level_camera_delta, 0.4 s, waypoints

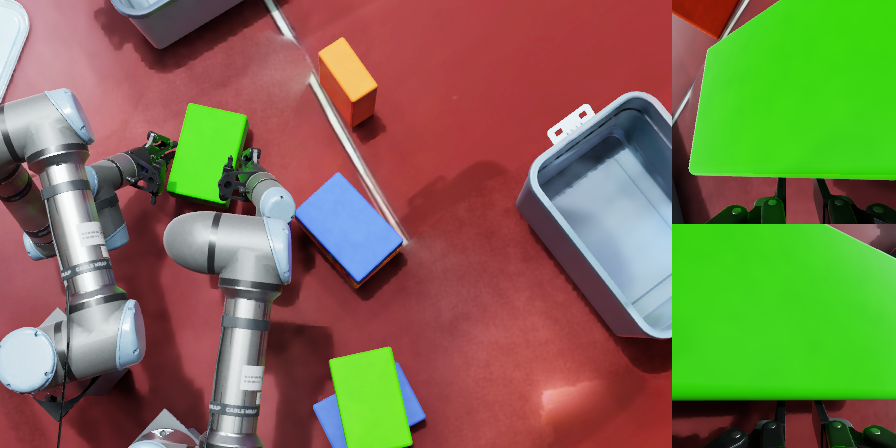R -228 2344 547, -34 80 50, 19 -46 87, 24. L -393 2338 585, 53 72 45, -16 61 -77, 24. Camera 2411, 0 99 17, 100 0 0

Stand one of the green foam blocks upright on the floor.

R497487502500499500500 L502490498500500499501
